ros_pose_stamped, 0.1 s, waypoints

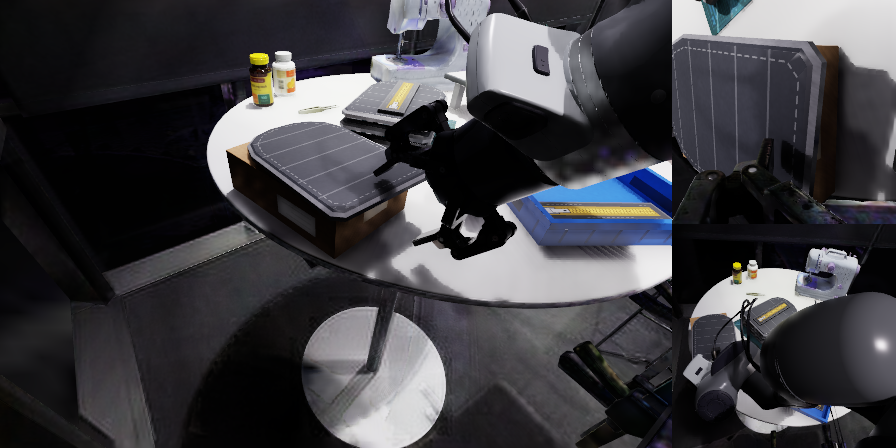R 499 280 59, 65 10 -75, -74 -14 -66, 85. Camera 289 508 273, 64 -44 -63, -54 -84 4
pose: {position: {x: 0.4992, y: 0.2796, z: 0.0592}, orientation: {x: -0.717, y: 0.601, z: -0.233, w: 0.264}}
gripper: {position: 0.0851}

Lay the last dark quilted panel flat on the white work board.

pose: {position: {x: 0.5050, y: 0.2871, z: 0.0778}, orientation: {x: -0.654, y: 0.563, z: -0.332, w: 0.382}}
gripper: {position: 0.0847}
